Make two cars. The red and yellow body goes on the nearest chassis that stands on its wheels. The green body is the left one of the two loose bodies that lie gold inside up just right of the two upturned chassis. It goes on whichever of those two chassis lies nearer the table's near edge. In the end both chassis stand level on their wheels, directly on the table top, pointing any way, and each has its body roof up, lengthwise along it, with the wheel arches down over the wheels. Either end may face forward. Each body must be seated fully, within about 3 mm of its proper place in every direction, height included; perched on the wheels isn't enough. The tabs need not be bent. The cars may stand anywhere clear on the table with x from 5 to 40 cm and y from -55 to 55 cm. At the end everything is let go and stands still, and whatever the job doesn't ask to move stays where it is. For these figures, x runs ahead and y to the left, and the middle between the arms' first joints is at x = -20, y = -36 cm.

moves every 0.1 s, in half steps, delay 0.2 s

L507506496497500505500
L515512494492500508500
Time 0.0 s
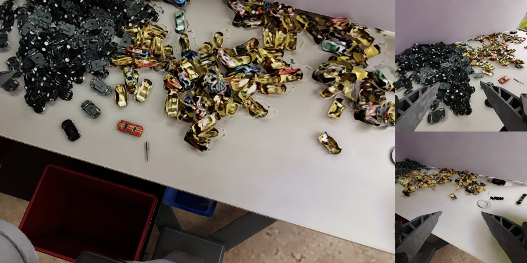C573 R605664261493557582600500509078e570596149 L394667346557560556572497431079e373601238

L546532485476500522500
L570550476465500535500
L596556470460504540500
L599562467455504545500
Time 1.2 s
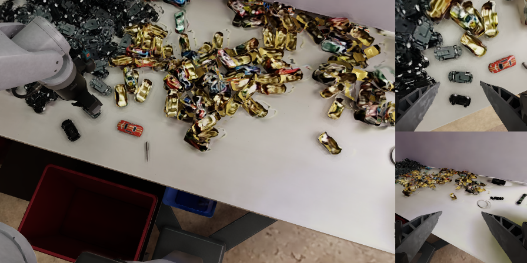C573 R605664261493557582600500509078e570596149 L430699333501600500575499434079e391583288

hold
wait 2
L500506498
L500512498
L499526496
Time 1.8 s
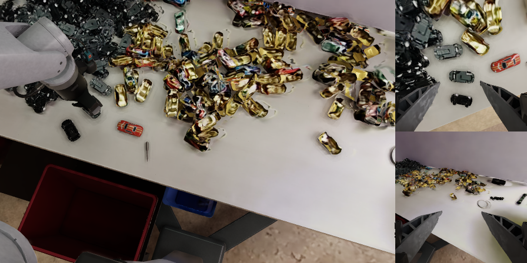C573 R605664261493557582600500509078e570596149 L429700333500600500575500434079e394581291

L501534494e531492528
L501534494e536488531
L494530499
L496522501500500500494
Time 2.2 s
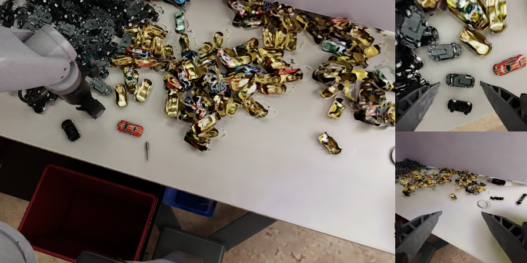C573 R605664261493557582600500509078e570596149 L430705332500600500575500434079e397582293

L499514496500500500494
L500506498500500500479e515492511
L502502498500500500481e515490511
L496500501500502502490
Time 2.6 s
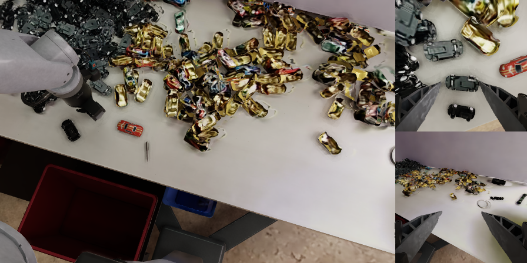C573 R605664261493557582600500509078e570596149 L429709332500600500575500434069e400582296

L500500500500500500492
L502500500500500500492
L502500500500500500492
hold
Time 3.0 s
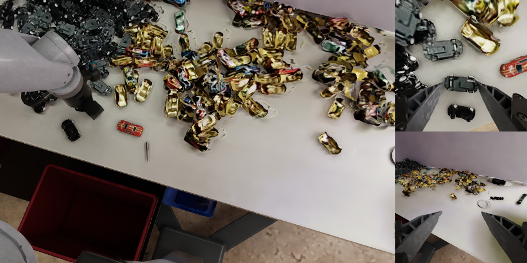C573 R605664261493557582600500509078e570596149 L429709332500600500575500434063e401581297

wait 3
R489500505500496502500 L500492500
R478498511502492502500 L500484500
R438494533505476505495 L502456500499498496490
R403492551508460508495 L503432497499498494490
R385490561509452510493 L532424495492488473490e467464462
R379490565509450512500 L558428487485480454490e462478458
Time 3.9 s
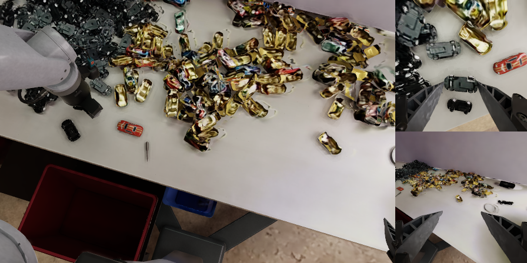C573 R597663265482555581598503520075e573597151 L430703331501600499575499434063e399578294

R374488568511450512494 L568430484483474442490
R374488568510450510500 L576432481481470435490
R374488566509448510494 L576436481480468433490
R374488566509448510495 L579436480480468433490
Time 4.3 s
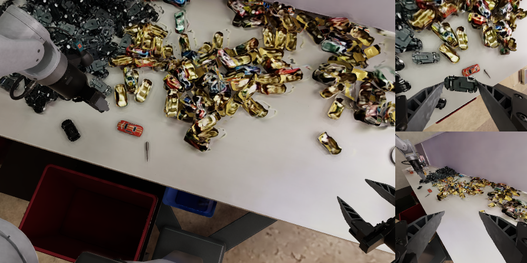C573 R573661277451547573585508552067e587598163 L444688327537592490577463447063e391575286

R375490564510448510494 L577438478479470435490
R375494564510446508500 L578440474478470433490
R374498560508444506494 L580442471478470433490
R367502557507444505495 L581444467477472434490
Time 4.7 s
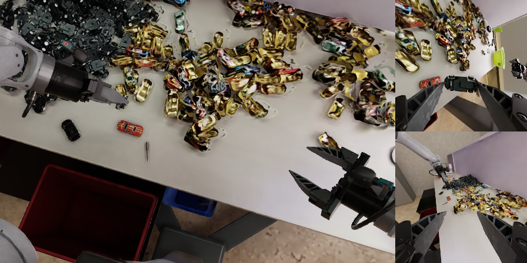C573 R547658291424534556562510578060e604594192 L461674323579560491556422472063e384582279

R365506554505444505493 L578446466477474437490
R365504554506444509495 L576452464476478442490
R364502558508446508494 L553470471482486459490e538512549
R359502557508448508500 L532488478491494479490e537502543
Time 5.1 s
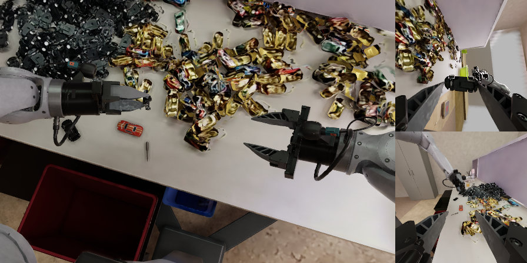C573 R523655304407526526529506596051e604585236 L478660318599515506515401494063e385587281

R361502546508456508495 L513500487496500493490
R367506537508464508500 L505500493
R412508518503480505500
R452506505500492502500 Le522482524
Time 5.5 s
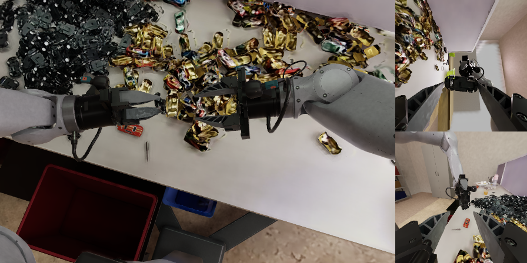C573 R497655315402520495496501600045e587592263 L484656315600500510500400500063e391589288

R484504500 Le522482524
R494500501 L500504498
hold
hold
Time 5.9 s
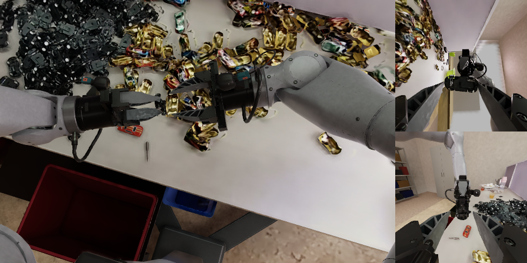C573 R488656316402518489489500599044e579597270 L485657315600500509500400500063e393587290

hold
hold
hold
hold
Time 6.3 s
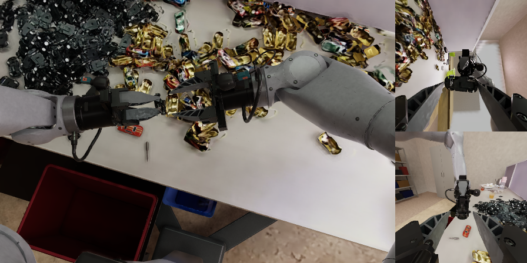C573 R488656317402518489489500599044e579597270 L484657315600500510500400500063e393587291

hold
R494500499500502500500
R488498501502504498500
R477500497
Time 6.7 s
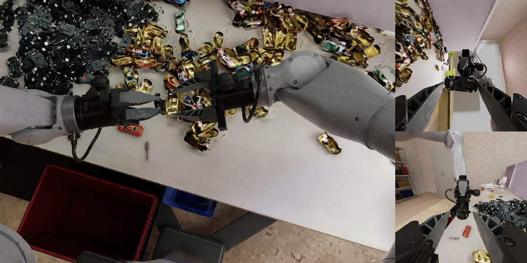C573 R488656317402518490489500599044e579597270 L484657315600500510500400500063e393587291

R470502497
R472504494
R480504494
R489504496500500500471
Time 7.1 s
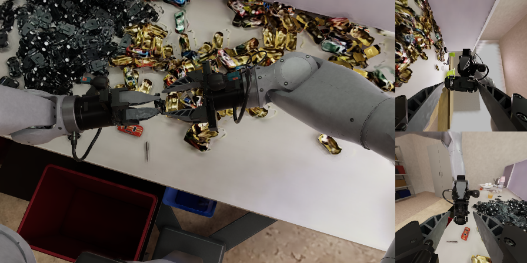C573 R483656317402519491491500600044e578596271 L484657315600500510500400500063e393587291

R495502497500500500471
R500500498500500500485
R500500498500500500492
R500500498500500500492
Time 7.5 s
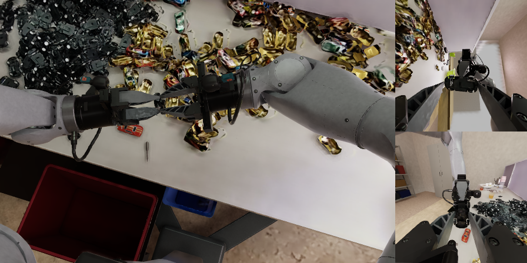C573 R481656317402519491491500600024e577596271 L484657315599500510500400500063e393587291

R500500498500500500492
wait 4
L500500500500500500516
L500500500500500500516
L500500500500498500511
hold
